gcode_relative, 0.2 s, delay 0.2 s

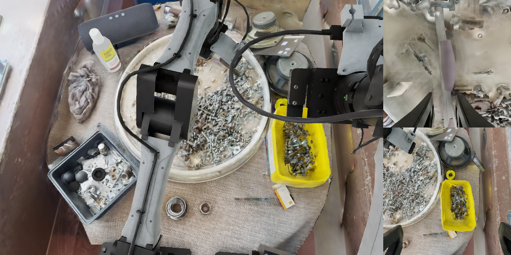R 271 -170 317, 47 0 -88, 1 -100 1, 98. L 538 21 34, 17 -3 -99, -86 48 -16, 25. Camera 58 1 718, 35 6 -93, 8 -100 -4

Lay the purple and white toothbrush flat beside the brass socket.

T2 G91 G1 X1.0 Y0.0 Z0.7 A0.0 B0.0 C0.0 S24.7
